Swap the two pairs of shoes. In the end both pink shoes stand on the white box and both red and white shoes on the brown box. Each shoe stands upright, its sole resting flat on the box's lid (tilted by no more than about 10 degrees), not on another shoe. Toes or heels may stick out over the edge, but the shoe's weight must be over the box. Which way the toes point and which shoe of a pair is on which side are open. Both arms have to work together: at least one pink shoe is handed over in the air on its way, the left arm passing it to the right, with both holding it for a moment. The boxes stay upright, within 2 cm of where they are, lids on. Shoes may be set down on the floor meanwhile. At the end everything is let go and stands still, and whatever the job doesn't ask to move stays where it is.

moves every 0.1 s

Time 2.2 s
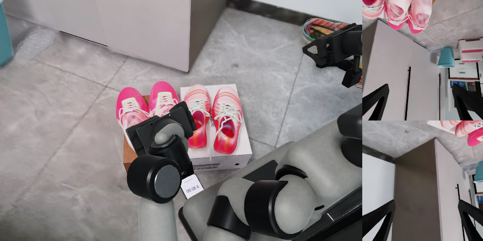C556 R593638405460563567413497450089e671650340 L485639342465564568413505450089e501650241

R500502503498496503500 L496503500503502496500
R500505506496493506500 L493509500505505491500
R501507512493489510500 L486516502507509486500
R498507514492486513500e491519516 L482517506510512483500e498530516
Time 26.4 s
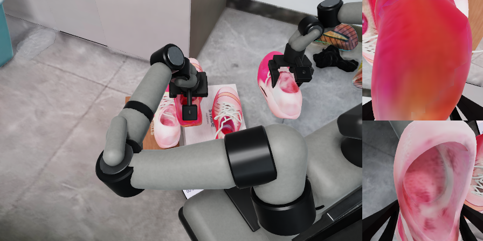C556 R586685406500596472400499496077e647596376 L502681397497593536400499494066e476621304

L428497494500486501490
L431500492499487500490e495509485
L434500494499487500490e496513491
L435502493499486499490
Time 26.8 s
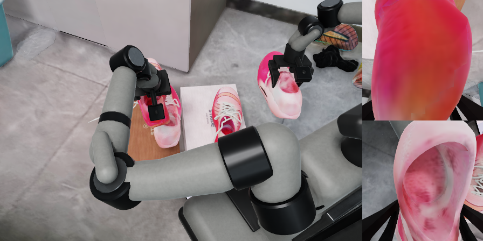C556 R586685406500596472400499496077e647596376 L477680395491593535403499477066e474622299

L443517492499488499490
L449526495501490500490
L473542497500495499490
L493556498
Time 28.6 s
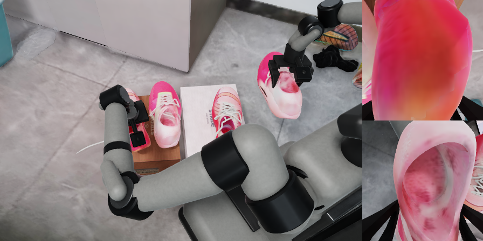C556 R586685406500596472400499496076e647596376 L457714391487594531407499464066e477645300

L500498501
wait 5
L500505500501499501490
L501510500
L504516499501500500490
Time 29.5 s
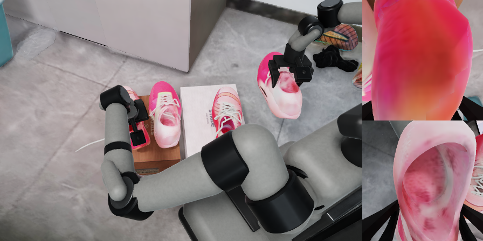C556 R586685406500596472400499496076e647596376 L456714393485593533407499463066e477646300

L504520498501501500490
L505518498
L505514498
L504507500500500499525
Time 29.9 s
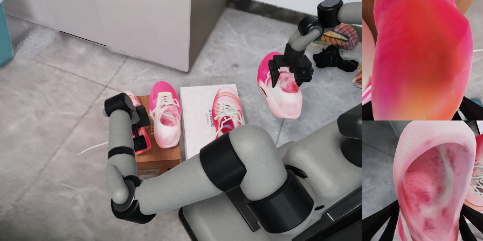C556 R586685406500596472400499496076e647596376 L457720392486593534407499464068e478648300

L503503500500500499525
L503503499500500500520
L502504498
L502504498
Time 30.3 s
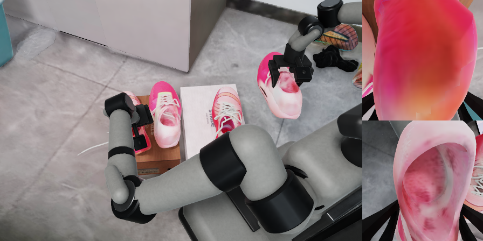C556 R586685406500596472400499496076e647596376 L457719393485592535407499464089e478648300

L502503498
L502503498
L501494498
L502485499
L501465500
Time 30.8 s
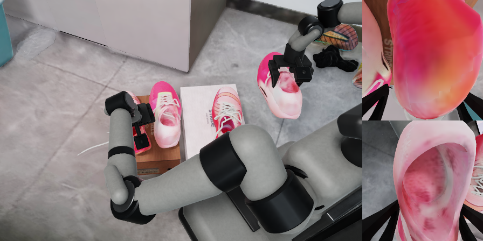C556 R586685406500596472400499496076e647596376 L459717393487593534407500464089e477647299

L498450499
L511446504499504501500
L526456504497507501500e496483504
L545479504495511500500e501494509
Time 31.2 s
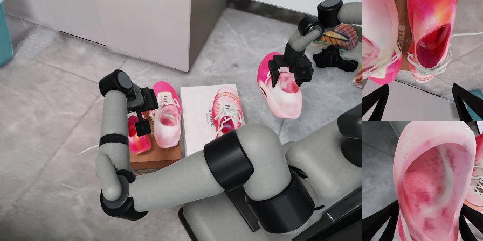C556 R586685406500596472400499496076e647596376 L466698394487594533405498469089e475639299

L557496506495514498500
L560503506494515498500
L559501506494515499500
L542496507497511499500
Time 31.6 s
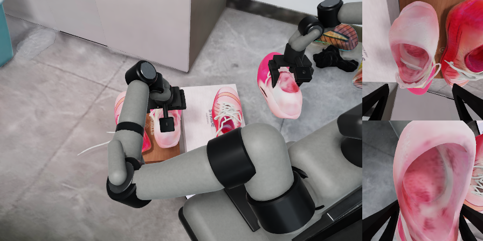C556 R586685406500596472400499496076e647596376 L486700395495596526401498486089e477639305

L527496506499507499500
L511499501
L504501499
hold
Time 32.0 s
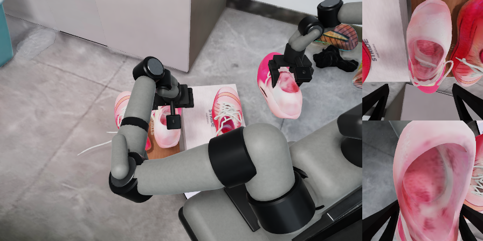C556 R586685406500596472400499496076e647596376 L493699396497597526400499492089e478639308

hold
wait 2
L499510501
L498520503499501501500
L496533506
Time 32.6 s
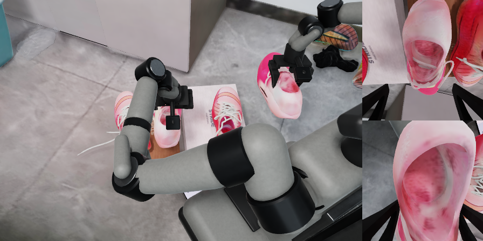C556 R586685406500596472400499496076e647596376 L492703398495597526400497494089e479642310

L494540508
L495540508e511521508
L499536506e508511507
L498524505
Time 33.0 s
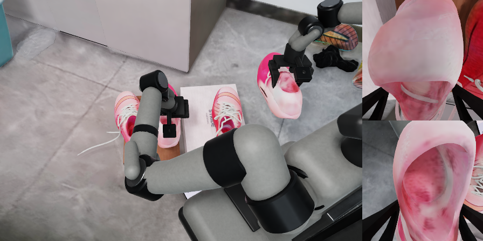C556 R586685406500596472400499496076e647596376 L490718400496597524400497494089e483650313

L499512506
L500506503501500499465
L500503501501500499465e499496500
L501502500500500499478e498496500
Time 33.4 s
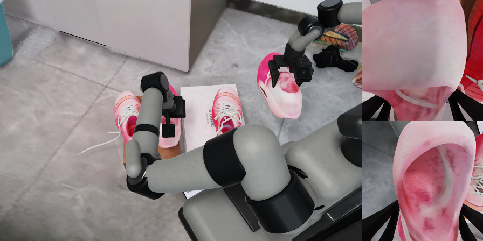C556 R586685406500596472400499496076e647596376 L489719401496597525400497494074e484651314

L500502500500499499481
L500502500500499500482
L500502500500499499482
hold
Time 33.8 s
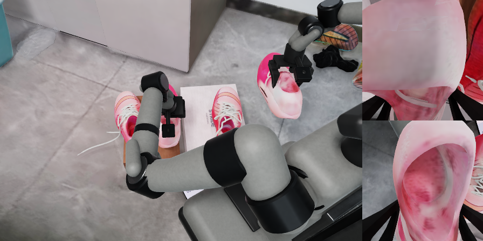C556 R586685406500596472400499496076e647596376 L489719401496597525400497494073e484650314

hold
hold
hold
L500492500
L500483500
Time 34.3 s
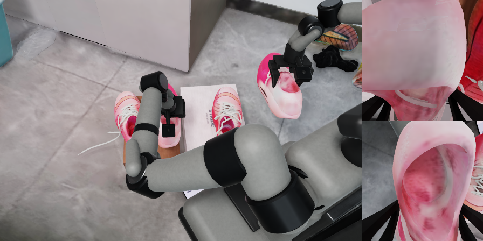C556 R586685406500596472400499496076e647596376 L489719401497597525400499493073e483649314

L511469503
L519458509501503501490e494473507
L533466521503504501490e501477517
L548482526503505501490
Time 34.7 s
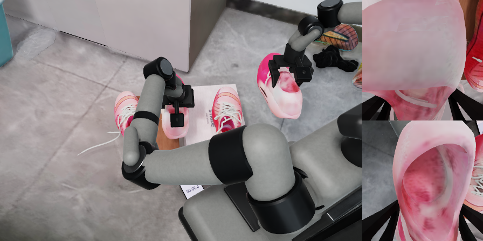C556 R586685406500596472400499496076e647596376 L499708406497597525400499495073e483643318

L553496524501504500490
L549502519500504499490
L525504513
L509505508
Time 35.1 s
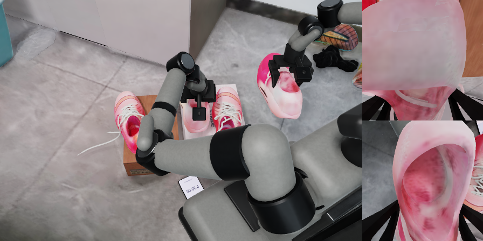C556 R586685406500596472400499496076e647596376 L515710412500597525400500499073e489646325

L501505503
L500502500
L500498501
L499496501
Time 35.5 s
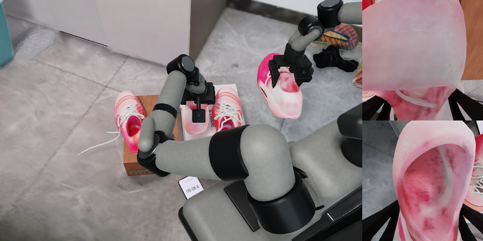C556 R586685406500596472400499496076e647596376 L515713411500597524400500499073e489647326

L499496501
L499496502
L501496502
L500496502
L500497501
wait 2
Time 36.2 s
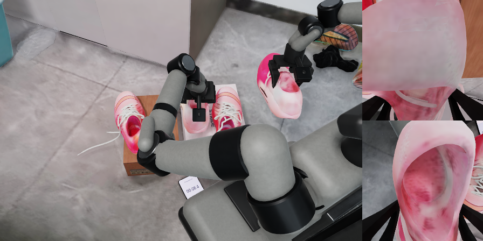C556 R586685406500596472400499496076e647596376 L515712412500597525400500499073e489647326

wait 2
L501505500
L502509500
L502516499
L504519499
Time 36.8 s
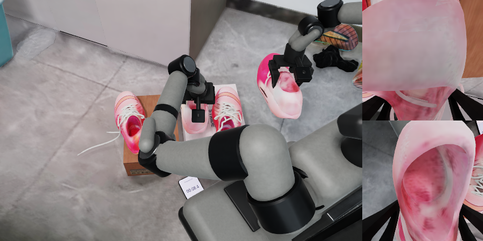C556 R586685406500596472400499496076e647596376 L515714412499597526400499500073e490648326

L503516499
L501511499
L501506500500500499518
L501504501500500499518
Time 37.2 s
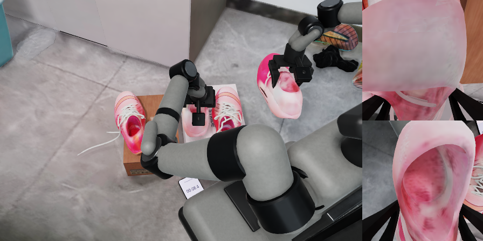C556 R586685406500596472400499496075e647596376 L515718412500597526400500500081e491650326

L501503500499499500515
L500504498
L499505497
L500505498
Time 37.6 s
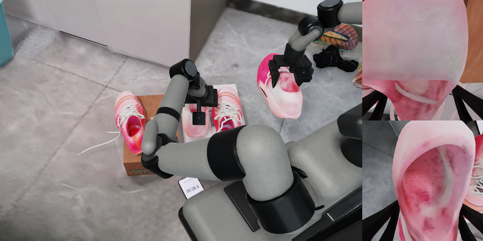C556 R586685406500596472400499496075e647596376 L516718412500597526400500500089e491650326

L500504498
L501491499
L502479499
L505457498
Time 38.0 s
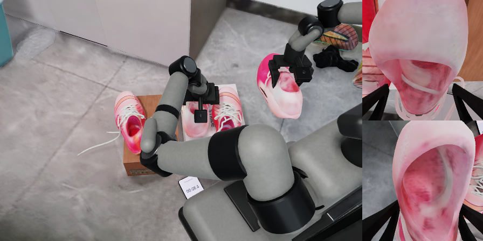C556 R586685406500596472400499496075e647596376 L517712412501597525400501498089e490647326

L508442495501502501500
L522456479503505501500
L534478462503507502500
L544500447500509501500
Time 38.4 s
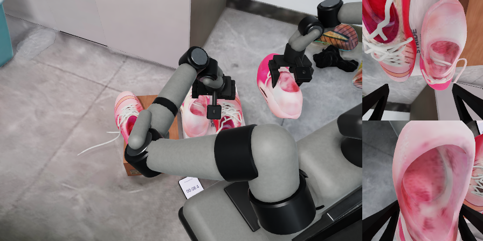C556 R586685406500596472400499496075e647596376 L529697402502596529400500507089e484638321

L540504449501509501500e492515474
L530503462501506500500e496517481
L523505472500504499500
L508504486
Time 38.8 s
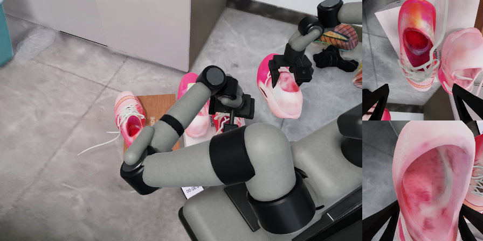C556 R586685406500596472400499496075e647596376 L541698389504595530401500514089e482643314

L503501494
L499502498
L500502498
L500501498
L500501498
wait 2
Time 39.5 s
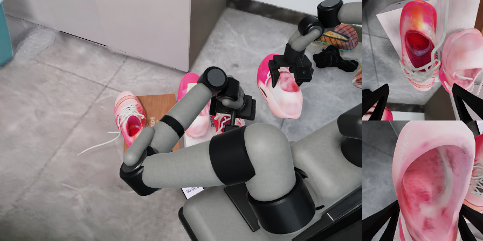C556 R586685406500596472400499496075e647596376 L541698388504595530401499515089e482643313

hold
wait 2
L501510503
L503519506
L506532508
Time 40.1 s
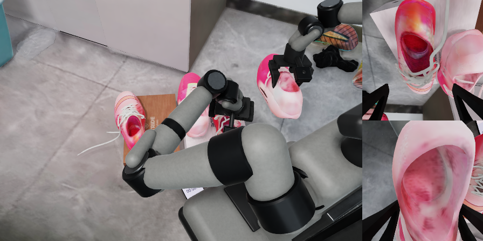C556 R586685406500596472400499496075e647596376 L541703390502595531401498514089e483647314

L509539510499500498500
L509539509
L508535508e519532503
L507522507e515524502
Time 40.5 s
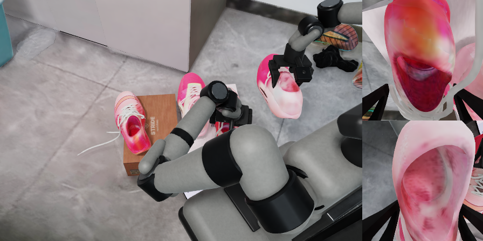C556 R586685406500596472400499496075e647596376 L543718393503595530401499514089e489657315

L505514505
L502505503500500499460
L500500503500500500460
L499499502500500500468
